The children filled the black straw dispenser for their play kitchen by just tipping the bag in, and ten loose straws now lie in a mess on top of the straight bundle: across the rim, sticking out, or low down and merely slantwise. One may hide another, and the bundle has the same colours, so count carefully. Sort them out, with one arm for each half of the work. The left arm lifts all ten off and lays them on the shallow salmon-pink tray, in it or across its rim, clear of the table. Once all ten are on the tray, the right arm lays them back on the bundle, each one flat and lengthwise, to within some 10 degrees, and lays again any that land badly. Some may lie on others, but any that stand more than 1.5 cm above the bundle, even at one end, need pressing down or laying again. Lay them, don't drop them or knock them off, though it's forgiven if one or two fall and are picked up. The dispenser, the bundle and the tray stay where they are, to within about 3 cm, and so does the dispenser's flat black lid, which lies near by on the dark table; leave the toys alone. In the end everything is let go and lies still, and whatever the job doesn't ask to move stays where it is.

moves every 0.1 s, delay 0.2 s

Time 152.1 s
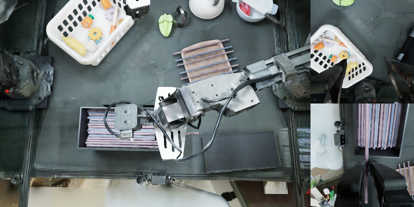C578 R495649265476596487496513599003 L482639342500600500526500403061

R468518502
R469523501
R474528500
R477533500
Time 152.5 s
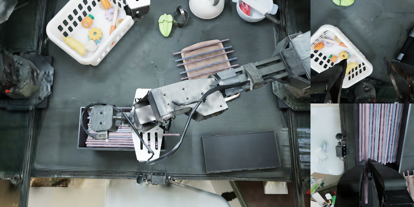C578 R484653264477596487498513599003 L482639342500600500526500403061

R482530500
R485529501
R486530501
R488527501
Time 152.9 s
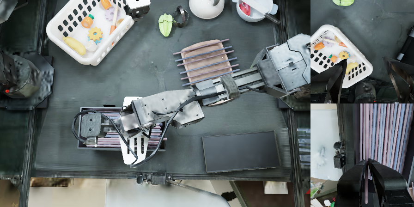C578 R478663263477596487498513599003 L482639342500600500526500403061

R492525502
R496518504
R499511505
R500507505
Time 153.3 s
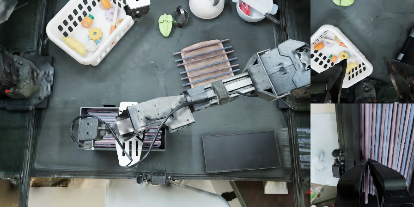C578 R475670262476596487498513599003 L482639342500600500526500403061

R501506505
R500504505500501499514
R500504505500501499509
R502497506500501499506
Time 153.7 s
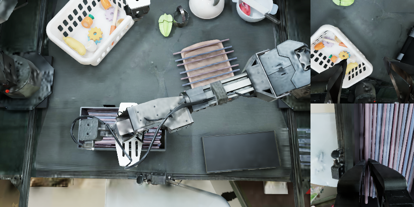C578 R475671262476596487498513599006 L482639342500600500526500403061

R503490505
R506476505
R508461505
R505464504
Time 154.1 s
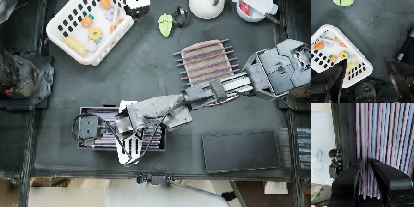C578 R476671263479597488499512599012 L482639342500600500526500403061

R502472502499500503500
R500481501499501503500
R499484501499500503500
R499484500499500503500
